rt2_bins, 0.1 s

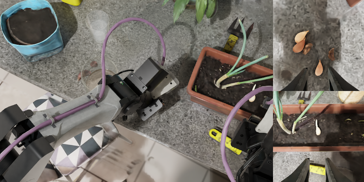R 253 -309 208, 69 -22 -69, -30 -95 0, 20. L 330 -71 57, 29 -29 -91, -75 -66 -2, 25. Camera 78 -56 854, 32 3 -95, 10 -99 0

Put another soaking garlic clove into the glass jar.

0 128 128 128 128 128 128 197 128 128 126 128 129 127 183
